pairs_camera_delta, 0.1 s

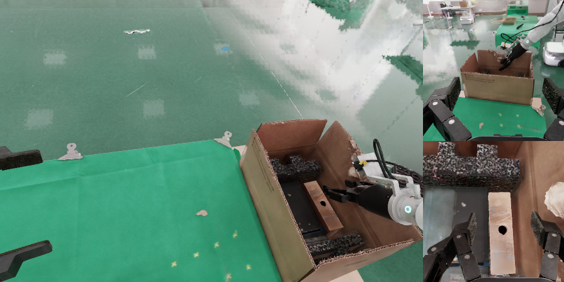R 381 137 772, -13 -1 99, 97 -20 12, 69. L -165 56 260, 87 -18 46, 42 76 -50, 99. Camera 745, 10 -63 -77

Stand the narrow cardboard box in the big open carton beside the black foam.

R: position x=-1 y=+1 z=+0 rotation rx=-0.4 ry=+0.0 rz=+0.0 grip=+1
